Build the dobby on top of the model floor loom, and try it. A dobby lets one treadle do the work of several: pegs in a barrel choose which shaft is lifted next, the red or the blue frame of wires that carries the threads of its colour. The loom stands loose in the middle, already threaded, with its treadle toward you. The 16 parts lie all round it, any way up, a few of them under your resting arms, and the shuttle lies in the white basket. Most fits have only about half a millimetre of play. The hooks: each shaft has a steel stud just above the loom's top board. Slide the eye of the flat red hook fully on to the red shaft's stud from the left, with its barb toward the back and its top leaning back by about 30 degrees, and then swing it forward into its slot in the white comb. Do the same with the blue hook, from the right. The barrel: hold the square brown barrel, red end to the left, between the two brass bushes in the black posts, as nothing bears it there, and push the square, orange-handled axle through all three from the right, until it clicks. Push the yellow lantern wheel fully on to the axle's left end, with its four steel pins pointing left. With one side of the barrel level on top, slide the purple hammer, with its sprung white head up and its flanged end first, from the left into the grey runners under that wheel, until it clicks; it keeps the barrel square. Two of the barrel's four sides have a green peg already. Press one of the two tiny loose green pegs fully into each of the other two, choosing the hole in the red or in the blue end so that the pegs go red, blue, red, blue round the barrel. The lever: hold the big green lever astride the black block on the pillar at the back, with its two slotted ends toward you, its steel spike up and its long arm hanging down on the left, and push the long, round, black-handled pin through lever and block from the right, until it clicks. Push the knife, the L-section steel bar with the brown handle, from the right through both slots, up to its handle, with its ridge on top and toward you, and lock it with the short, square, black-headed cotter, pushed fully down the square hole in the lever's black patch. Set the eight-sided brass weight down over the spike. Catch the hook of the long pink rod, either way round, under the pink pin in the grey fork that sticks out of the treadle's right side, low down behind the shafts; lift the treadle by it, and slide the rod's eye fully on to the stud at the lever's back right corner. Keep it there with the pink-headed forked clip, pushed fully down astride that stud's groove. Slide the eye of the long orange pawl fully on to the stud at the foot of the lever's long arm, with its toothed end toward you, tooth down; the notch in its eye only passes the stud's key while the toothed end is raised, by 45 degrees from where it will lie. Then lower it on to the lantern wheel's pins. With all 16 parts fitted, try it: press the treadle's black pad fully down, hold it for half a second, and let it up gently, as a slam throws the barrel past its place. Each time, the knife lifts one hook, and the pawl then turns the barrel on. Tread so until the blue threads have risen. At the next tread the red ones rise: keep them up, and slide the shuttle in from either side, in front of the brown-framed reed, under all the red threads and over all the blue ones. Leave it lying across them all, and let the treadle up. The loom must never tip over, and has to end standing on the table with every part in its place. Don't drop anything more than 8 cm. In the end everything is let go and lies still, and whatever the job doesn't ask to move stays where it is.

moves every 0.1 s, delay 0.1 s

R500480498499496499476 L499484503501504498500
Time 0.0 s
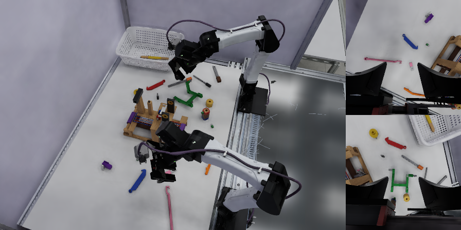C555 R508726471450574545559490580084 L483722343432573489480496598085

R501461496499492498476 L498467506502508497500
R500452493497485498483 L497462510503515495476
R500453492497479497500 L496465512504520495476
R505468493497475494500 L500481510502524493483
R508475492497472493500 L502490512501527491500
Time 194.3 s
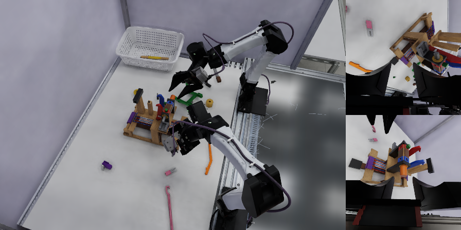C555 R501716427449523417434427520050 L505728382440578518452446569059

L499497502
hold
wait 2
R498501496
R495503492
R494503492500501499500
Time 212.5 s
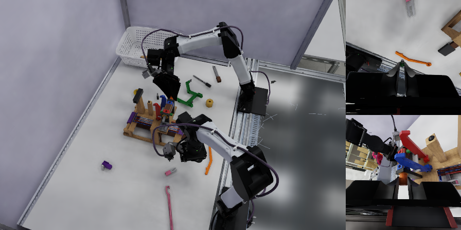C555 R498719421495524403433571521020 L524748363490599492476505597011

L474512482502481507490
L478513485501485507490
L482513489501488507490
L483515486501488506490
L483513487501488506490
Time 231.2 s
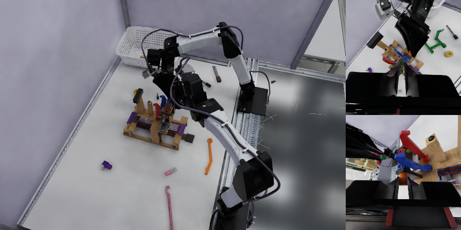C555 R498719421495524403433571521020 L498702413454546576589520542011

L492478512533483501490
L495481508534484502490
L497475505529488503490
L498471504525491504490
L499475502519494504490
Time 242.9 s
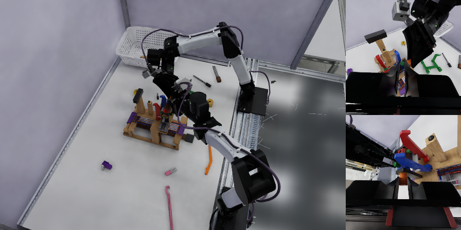C555 R498719421495524403433571521020 L496709416439518577578499562011

L500503500
L500503500
L500504500
L500505500
L500505500
L500500500500500500490
hold
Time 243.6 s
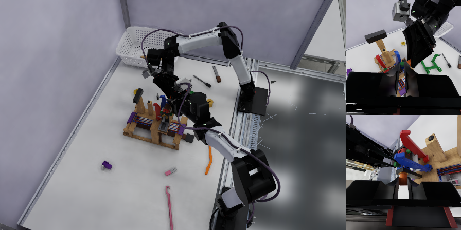C555 R498719421495524403433571521020 L495709416439517577578498562011

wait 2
L499501500
L499502499
L499502500499500498490
L500503500
L500504501
L500505500498500497490
L500505500498500497490
L500506500498500497490
L500507500497500496490
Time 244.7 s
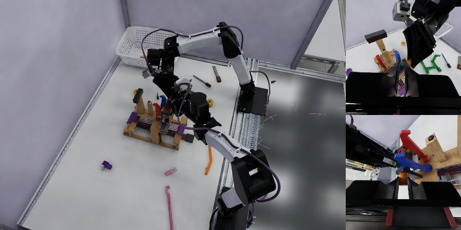C555 R498719421495524403433571521020 L495709416438517577578498563011

L500507500497500496490
L500508501497500496490
L500509501496501496490
L500510501496501495490
L500510501496501495490
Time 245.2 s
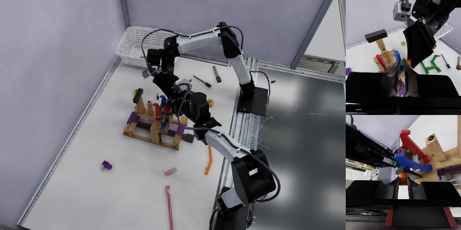C555 R498719421495524403433571521020 L495709416438517577577496563011

L500510501496501495490
L500510501495501496490
L500510501495501496490
L500510501495501496490
L500510501496501496490
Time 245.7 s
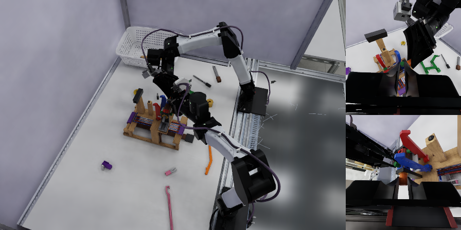C555 R498719421495524403433571521020 L495709416438518577577496563011

L500510501496501496490
L500510501496501497490
L500510501496501497490
L500511501496502497490
L500511501496502497490
L500512501496502497490
L500512501496502497490
L501512501496502497490
L500512501496502497490
L500512501496502497490
L501512501496502497490
L501512501496502497490
L500512501496502497490
L501512501496502497490
L501512501496502497490
L501512501496502497490
L500513501496502497490
L501514501496502497490
L501514501496502497490
L501514501496502497490
L501514501496502497490
L501514501496502497490
L501514501496502497490
L501514501496502497490
L501514501496502497490
L501514501496502497490
L501514501496502497490
L501515501496502497490
L501515501496502497490
L501515501497502497490
L501516501497502497490
L501516501497502497490
L501516501496502497490
L501516501496502497490
L501516501496502497490
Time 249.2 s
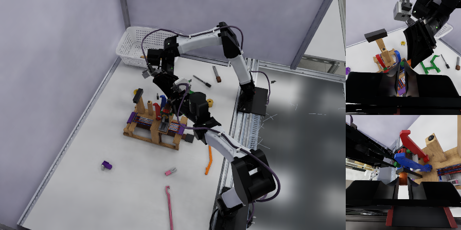C555 R498719421495524403433571521020 L495709416438517577577495563011

L501516501496502497490
L501516501496502497490
L501516501496502497490
L501516501496502497490
L502516500496502497490
L502516500496502497490
L503517499496502497490
L503517499496502497490
L503517498496502497490
L504517498496502497490
L503515498496502497490
L503514498496502497490
L503514498496502497490
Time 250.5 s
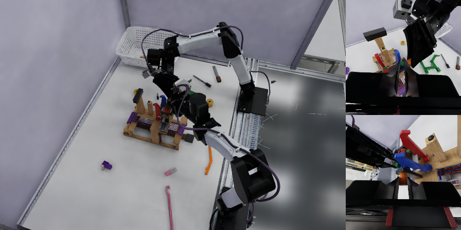C555 R498719421495524403433571521020 L495710416438517577577495563011

L503514498496502497490
L503514498496502497490
L503513498496502497490
L503513498496502497490
L503513498496501497490
L503512498496501497490
L502510497496501497490
L502508497496501497490
L502506497496501497490
L502505497496501497490
L501503497496501498490
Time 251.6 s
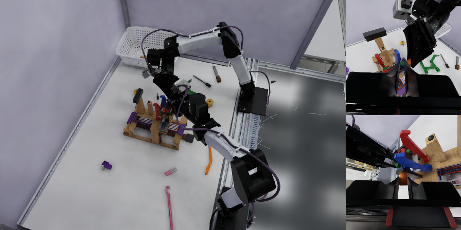C555 R498719421495524403433571521020 L495710416439517577578494563011

L501501497496500498490
L501500497496500498490
L501500497496500498526
L501500497496500498526
L501499497496500499523
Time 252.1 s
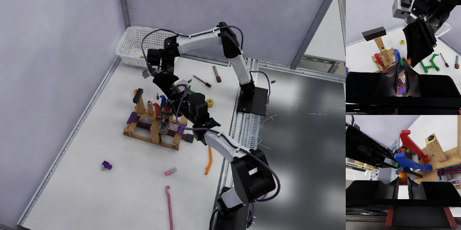C555 R498719421495524403433571521020 L496711417441519578579494561023

L498498496497498500500
L497498495497497500500
L498498495497498500500
L498498496498498500500
L498498496
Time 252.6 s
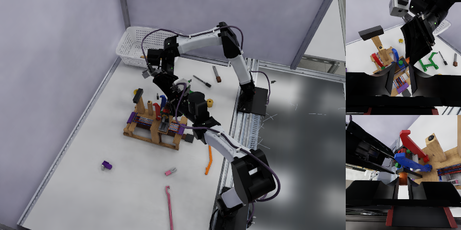C555 R498719421495524403433571521020 L497711417442521579579494560035

L498498496
L501493495
L504488494
L506482492
L507477493
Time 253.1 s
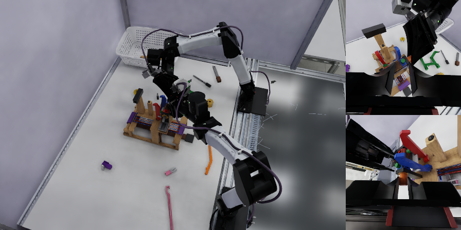C555 R498719421495524403433571521020 L497711414440524576578495562035

L505477497503501502500
L504477502505501503500
L502477506507502503500
L501476508508502504500
L501476508508502504500
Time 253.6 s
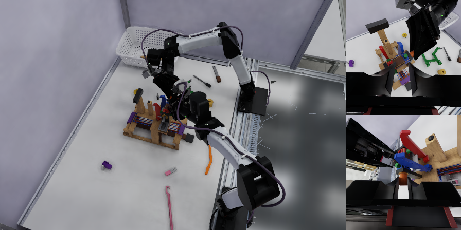C555 R498719421495524403433571521020 L498711411440529574577497564035

L502476508508502504500
L501477508508502504500
L501477508508502504500
L501478507508502503500
L501481506507502503500
L501486504505501502500
L501492503503501501500
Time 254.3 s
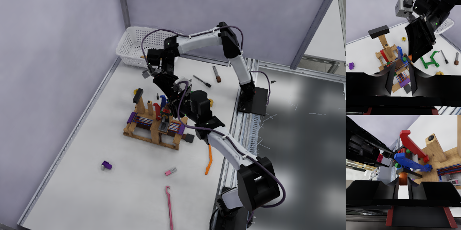C555 R498719421495524403433571521020 L497707412439524576577495563035

L501499502
L501502501
L500504500
L500504500
L500504499
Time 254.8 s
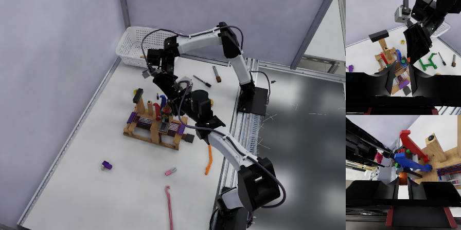C555 R498719421495524403433571521020 L498704413440521577578494562035

L500504499
L500504499
L500504499
L500504499
L500504499
L500504499
L500504499
L500504499
R500500500500500500525 L500504499
R500500500500500500525 L500504499
R500500500500500500523 L500503499
L500503500
R501502500 L500503500
R502502500 L500502500
